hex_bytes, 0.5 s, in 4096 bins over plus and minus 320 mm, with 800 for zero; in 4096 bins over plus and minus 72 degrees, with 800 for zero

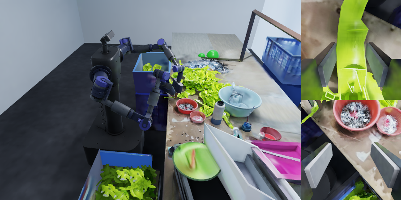R 168 890 1371, 40 84 36, 67 0 -74, 50. L 241 1093 1657, -16 99 -6, -30 1 95, 36. Camera 1135, 0 56 83, 100 0 0

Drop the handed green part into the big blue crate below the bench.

80080080080080080070B85F7D361D8127F679BFFF
